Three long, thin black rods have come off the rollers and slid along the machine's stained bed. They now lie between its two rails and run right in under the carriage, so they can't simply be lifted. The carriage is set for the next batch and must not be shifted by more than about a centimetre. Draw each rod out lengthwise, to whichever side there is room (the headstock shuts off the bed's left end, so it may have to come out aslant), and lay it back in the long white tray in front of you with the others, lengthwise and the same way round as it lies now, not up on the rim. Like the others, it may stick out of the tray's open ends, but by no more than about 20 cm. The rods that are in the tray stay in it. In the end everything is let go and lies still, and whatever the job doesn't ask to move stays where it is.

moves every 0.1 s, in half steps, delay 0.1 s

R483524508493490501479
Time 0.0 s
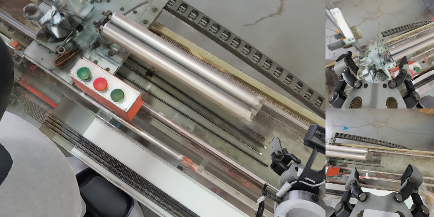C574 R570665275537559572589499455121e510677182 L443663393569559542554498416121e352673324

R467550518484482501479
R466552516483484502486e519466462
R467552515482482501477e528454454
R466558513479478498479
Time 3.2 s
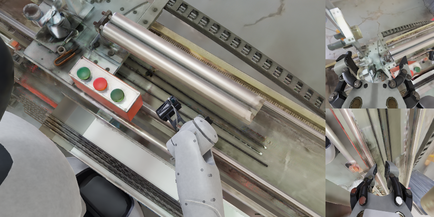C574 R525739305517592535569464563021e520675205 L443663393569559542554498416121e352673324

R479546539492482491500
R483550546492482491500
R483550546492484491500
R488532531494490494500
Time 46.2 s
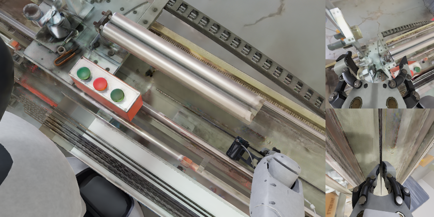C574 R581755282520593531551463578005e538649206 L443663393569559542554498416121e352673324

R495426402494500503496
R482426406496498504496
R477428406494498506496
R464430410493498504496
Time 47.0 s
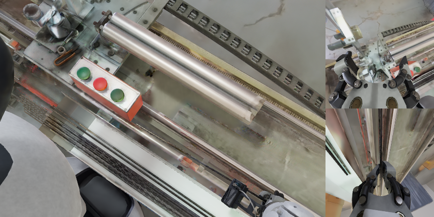C574 R567729249512597522550474583005e533630170 L443663393569559542554498416121e352673324

R466474482
R459484492496502501496
R442486497
R425486502497500503496
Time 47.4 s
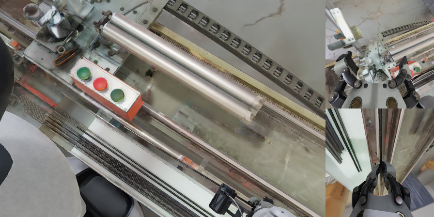C574 R558725246512597520551477583005e530628165 L443663393569559542554498416121e352673324

R452492499
R452498505497502500496
R440502507
R420504512497500503496
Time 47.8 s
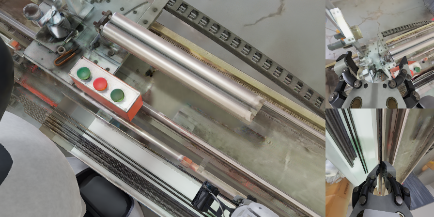C574 R547723246512598518553478582005e529628164 L443663393569559542554498416121e352673324

R446502507
R447506511
R440510516497502500496
R419514519
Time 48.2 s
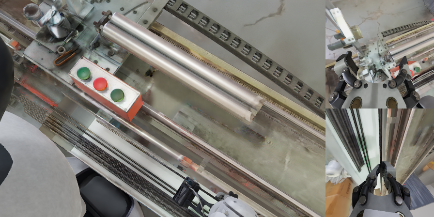C574 R536724248512598517554479582005e530629166 L443663393569559542554498416121e352673324

R444508514
R446512516497498503496
R443518521
R424522528
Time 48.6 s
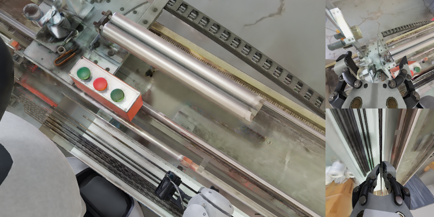C574 R525726252512598516554480581005e533632172 L443663393569559542554498416121e352673324

R447516517e508534528
R451520521498498504496e506540533
R448526530
R440530535
